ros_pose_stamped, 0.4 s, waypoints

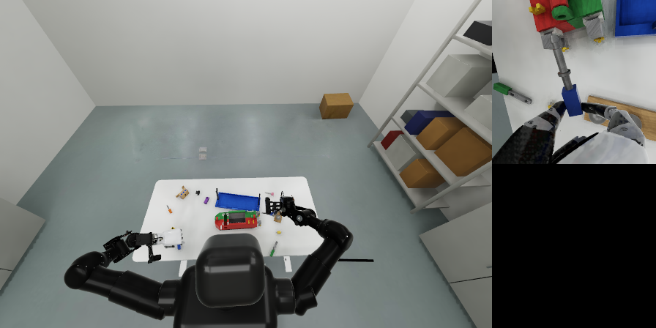R 415 -237 94, -25 28 -93, 94 -16 -30, 15, tips -1 128 191, -1 166 211, -15 121 160, -37 126 155, -59 132 151. L 263 310 43, -6 -2 -100, 28 -96 0, 30, tips 5 104 200, 7 168 213, 18 115 159, 40 119 155, 62 123 151. Camera -51 -45 1141, 63 -3 -77, -3 -100 2
right_pose: {position: {x: 0.4147, y: -0.2372, z: 0.0942}, orientation: {x: -0.762, y: -0.619, z: 0.011, w: 0.190}}
right_gripper: {position: 0.0153}
right_thumb: {thumb_x: -0.0006, thumb_y: 0.1284, thumb_z: 0.1915}
right_index: {index_x: -0.0007, index_y: 0.1659, index_z: 0.2108}
right_middle: {middle_x: -0.0155, middle_y: 0.1206, middle_z: 0.1595}
right_ring: {ring_x: -0.0370, ring_y: 0.1263, ring_z: 0.1545}
right_little: {little_x: -0.0585, little_y: 0.1324, little_z: 0.1506}
left_pose: {position: {x: 0.2627, y: 0.3099, z: 0.0433}, orientation: {x: 0.989, y: 0.143, z: -0.032, w: 0.006}}
left_gripper: {position: 0.0297}
left_thumb: {thumb_x: 0.0055, thumb_y: 0.1036, thumb_z: 0.2000}
left_index: {index_x: 0.0070, index_y: 0.1676, index_z: 0.2128}
left_middle: {middle_x: 0.0183, middle_y: 0.1147, middle_z: 0.1592}
left_ring: {ring_x: 0.0405, ring_y: 0.1193, ring_z: 0.1551}
left_little: {little_x: 0.0623, little_y: 0.1232, little_z: 0.1511}

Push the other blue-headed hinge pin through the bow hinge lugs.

right_pose: {position: {x: 0.4146, y: -0.2372, z: 0.0943}, orientation: {x: -0.762, y: -0.619, z: 0.011, w: 0.190}}
right_gripper: {position: 0.0000}
right_thumb: {thumb_x: -0.0006, thumb_y: 0.1282, thumb_z: 0.1916}
right_index: {index_x: -0.0007, index_y: 0.1660, index_z: 0.2108}
left_pose: {position: {x: 0.2619, y: 0.3097, z: 0.0077}, orientation: {x: 0.989, y: 0.143, z: -0.033, w: 0.006}}
left_gripper: {position: 0.0273}
left_thumb: {thumb_x: 0.0055, thumb_y: 0.1041, thumb_z: 0.2000}
left_index: {index_x: 0.0070, index_y: 0.1674, index_z: 0.2128}
